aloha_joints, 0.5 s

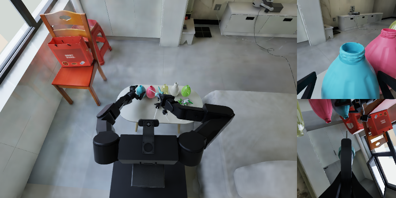R joints -61 45 81 -133 76 57 7, 420 -86 310, 79 50 -36, -35 85 40, 11. L joints 44 -16 -62 36 42 -22 23, 622 79 82, 72 -68 -12, -68 -73 1, 97. Camera -168 -9 1261, 50 1 -86, 1 -100 -1
[0.775, -0.287, -1.090, 0.625, 0.735, -0.384, 0.407, 0.97, -1.059, 0.788, 1.420, -2.316, 1.331, 0.993, 0.128, 0.11]

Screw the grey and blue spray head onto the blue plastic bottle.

[0.775, -0.287, -1.093, 0.625, 0.734, -0.385, 0.407, 0.62, -1.059, 0.788, 1.420, -2.316, 1.331, 0.993, 0.128, 0.00]
